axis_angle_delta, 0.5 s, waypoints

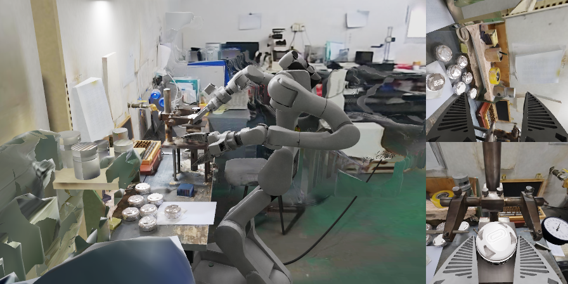R 549 -216 359, 72 19 -67, 26 -97 1, 85. L 364 252 362, 94 -2 -35, 35 -3 94, 119. Camera -328 1662 974, 36 -87 -34, -92 -38 0

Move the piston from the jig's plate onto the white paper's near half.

right position: -1.3 -0.5 1.1; rotation: 0.27 -0.87 0.41 0.2; gripper: 4.4
